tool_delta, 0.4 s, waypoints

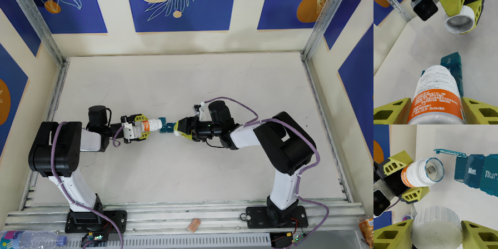R -43 871 482, -92 36 16, 38 92 10, 40. L -164 876 505, 90 27 34, 14 55 -82, 42. Camera 956, -1 86 50, 100 2 0

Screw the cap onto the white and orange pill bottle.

R500500500500500500460 L498504501499499571458
